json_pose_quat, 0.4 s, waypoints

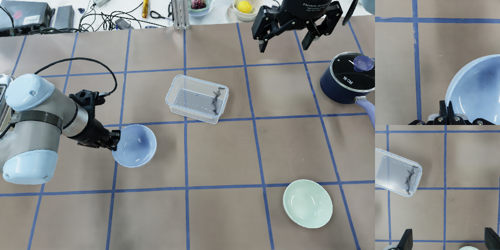R 531 -233 382, 6 2 -100, 2 -100 -2, 88. L 418 210 127, 0 -19 -98, 0 -98 19, 3. Camera 165 -38 793, 43 3 -90, -3 -100 -5
{"right": {"position": [0.531, -0.233, 0.382], "rotation": [0.008, -1.000, -0.010, -0.028], "gripper": 0.088}, "left": {"position": [0.418, 0.210, 0.127], "rotation": [0.095, 0.995, 0.001, 0.000], "gripper": 0.003}}

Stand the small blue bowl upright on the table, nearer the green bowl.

{"left": {"position": [0.455, 0.086, 0.087], "rotation": [0.095, 0.995, 0.002, 0.000], "gripper": 0.000}}
